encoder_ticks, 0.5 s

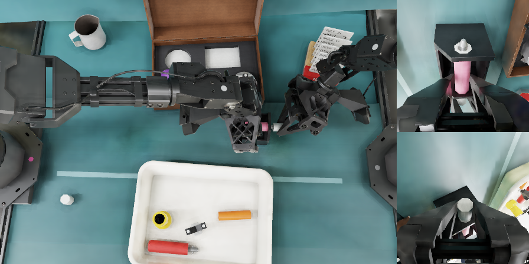R joints -43 4 50 59 48 99, 87 -179 46, -43 49 -76, -87 2 50, 17. L joints 8 39 -21 1 55 -171, 88 -110 58, 6 -30 -95, 100 -1 6, 18. Camera -159 -11 792, 30 3 -95, 2 -100 -2
1555,2096,2622,2724,2596,3172,17,2144,2493,1805,2055,2674,99,18

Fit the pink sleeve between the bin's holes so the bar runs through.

1564,2103,2611,2737,2591,3175,0,2146,2493,1805,2055,2673,99,0
